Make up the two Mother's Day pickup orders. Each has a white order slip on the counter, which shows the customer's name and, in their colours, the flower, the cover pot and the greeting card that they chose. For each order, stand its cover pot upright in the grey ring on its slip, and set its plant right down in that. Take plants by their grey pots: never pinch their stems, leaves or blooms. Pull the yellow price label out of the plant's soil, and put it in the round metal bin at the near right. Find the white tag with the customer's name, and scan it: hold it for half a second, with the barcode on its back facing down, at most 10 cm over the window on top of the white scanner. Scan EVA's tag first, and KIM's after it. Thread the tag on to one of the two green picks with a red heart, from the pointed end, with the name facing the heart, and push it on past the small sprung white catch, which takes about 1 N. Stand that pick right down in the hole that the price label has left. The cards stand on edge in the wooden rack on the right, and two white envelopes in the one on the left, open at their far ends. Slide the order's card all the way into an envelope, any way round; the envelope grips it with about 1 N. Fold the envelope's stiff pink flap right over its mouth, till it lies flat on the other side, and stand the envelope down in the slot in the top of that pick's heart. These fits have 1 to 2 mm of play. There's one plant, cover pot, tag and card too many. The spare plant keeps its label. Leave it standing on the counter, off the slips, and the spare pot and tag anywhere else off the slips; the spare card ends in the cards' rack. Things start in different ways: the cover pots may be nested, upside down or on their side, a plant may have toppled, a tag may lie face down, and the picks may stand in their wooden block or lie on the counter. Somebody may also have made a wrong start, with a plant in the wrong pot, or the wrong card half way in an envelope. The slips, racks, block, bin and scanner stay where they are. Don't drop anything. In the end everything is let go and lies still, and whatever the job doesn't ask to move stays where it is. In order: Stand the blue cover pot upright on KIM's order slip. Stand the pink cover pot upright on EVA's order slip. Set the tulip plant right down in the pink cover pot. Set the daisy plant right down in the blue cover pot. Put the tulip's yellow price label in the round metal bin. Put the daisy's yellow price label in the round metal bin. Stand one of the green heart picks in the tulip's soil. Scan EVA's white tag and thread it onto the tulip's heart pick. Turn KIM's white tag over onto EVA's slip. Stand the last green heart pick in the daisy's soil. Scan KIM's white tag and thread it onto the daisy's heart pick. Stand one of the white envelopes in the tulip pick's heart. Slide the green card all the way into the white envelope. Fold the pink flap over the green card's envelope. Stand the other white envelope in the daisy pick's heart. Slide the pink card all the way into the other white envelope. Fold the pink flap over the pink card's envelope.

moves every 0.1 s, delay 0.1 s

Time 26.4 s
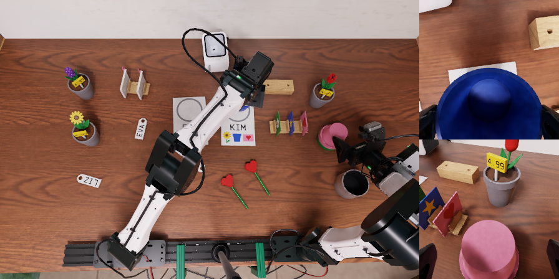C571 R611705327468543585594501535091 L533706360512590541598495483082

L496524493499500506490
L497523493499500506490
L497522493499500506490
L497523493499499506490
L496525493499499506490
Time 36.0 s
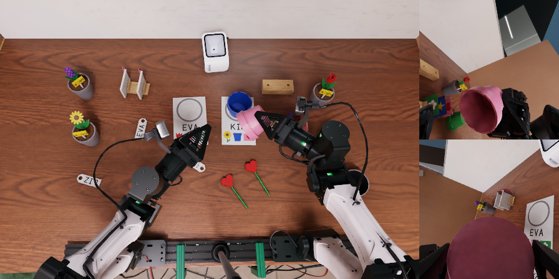C571 R534670326425517563539589522066 L502664315566489575519407470091

R481492503488505517490 L496500492499500497500
R486488505490505516490 L497499492
R487485506493505515490 L497500492
R484483504494504515490 L498501492
R489486504495504512490 L499501494
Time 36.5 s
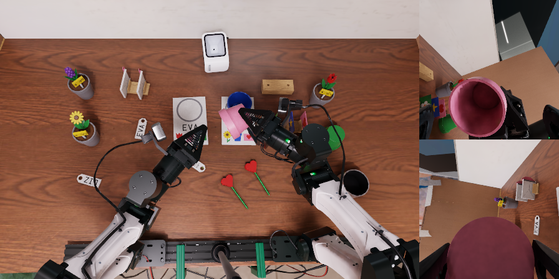C571 R523667325422510561519598509066 L501663315564487576515405471091

R492487505496504510490 L500500496
R492488505497504509490 L501501497
R492488504498503509490 L501501498
R493487504498503508490 L501501498
R495488504498503508490
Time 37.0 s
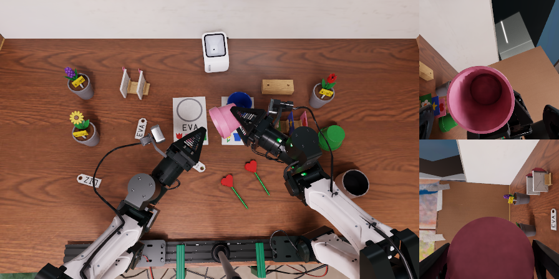C571 R518666325421506561509600501066 L500664314564487576515406471091

R494487503499503507490
R494487503499503507490
R496487503500503506490
R499486504501503505490
R501487505502503504490
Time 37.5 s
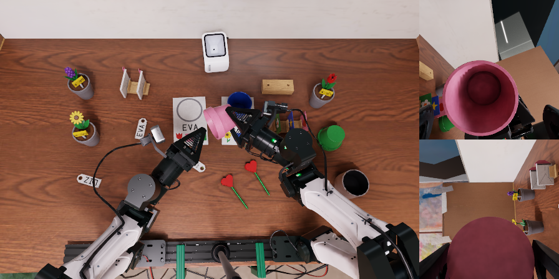C571 R515666324421505561504600496066 L500664313564487576515406471091

R501487504503503503490
R501487504504503503490
R502486504504502502490
R502490503503502502490
R501491502
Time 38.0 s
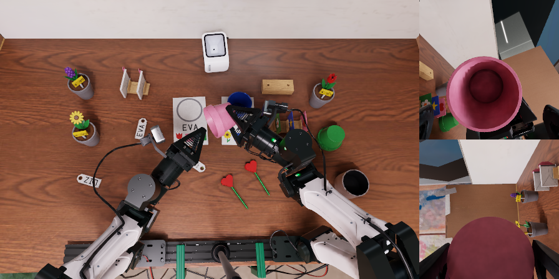C571 R515665325422503562501600497066 L500664313564487576515406471091

R501492502
R500493501
R500494501
R500494500
R500495500
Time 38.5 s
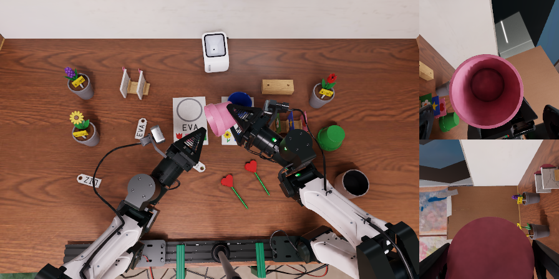C571 R515664326423502563500600498066 L500664313564487576515406471091

R500496500
R500497500
R500497500
hold
hold
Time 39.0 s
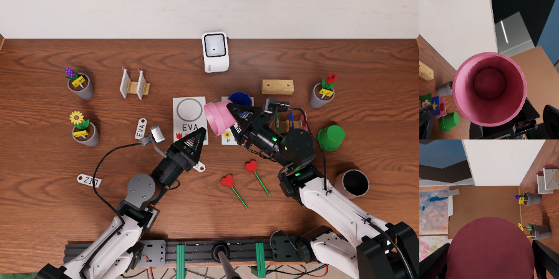C571 R515663326423501563500600498066 L500664313564487576515406471091

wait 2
L506498507501501499500
L511497512
L514498516
L513491515
L510486514503500498500
L508488513503499498500
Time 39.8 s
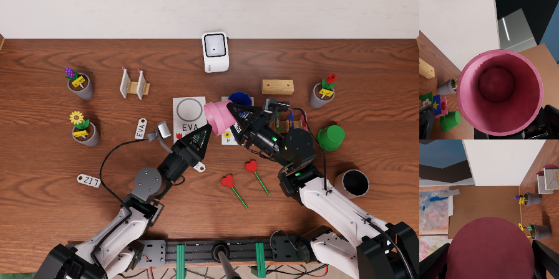C571 R515663326423501563500600499066 L504666316566488574515405472091

L508489513503499498500
L507490512502499498500
L507489513502499498500
L507489512502499498500
R498501498 L506490510502499498500
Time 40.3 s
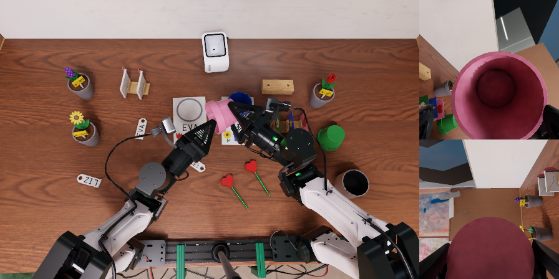C571 R516662327424500565499600499066 L507665319566487574515406471091

R496502496 L504490508
R496502495500497499490 L503490507
R496502495500497499490 L503490507
R496502496500497499490 L503490507
R496502496500497499490 L503490507
R495502495500497499490 L503491506
